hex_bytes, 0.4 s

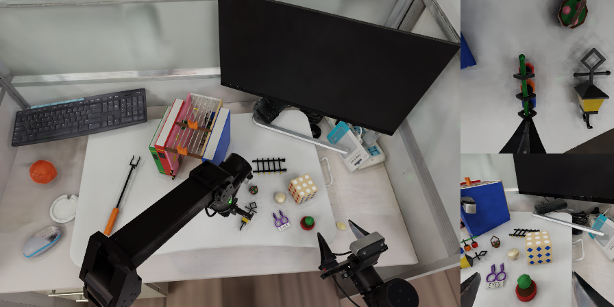R 255 742 208, -38 10 92, 92 11 37, 87. L -20 807 290, 5 99 13, 86 2 -51, 3. Camera 851, 0 87 49, 100 0 0

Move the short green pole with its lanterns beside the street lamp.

8008008008008008000007F37FB8258007FE7F2B96
